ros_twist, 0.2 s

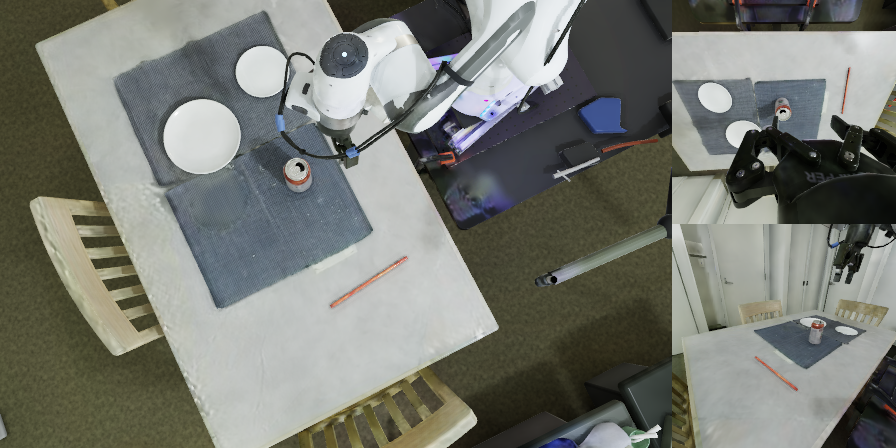R 414 38 309, 7 6 -100, 0 100 6, 88. Camera 558 320 1410, -7 -12 -99, -90 44 1

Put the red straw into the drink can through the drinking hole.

twist: {linear: {x: 0.040, y: 0.137, z: -0.051}, angular: {x: -0.04, y: 0.28, z: 0.07}}
gripper: {position: 0.078}
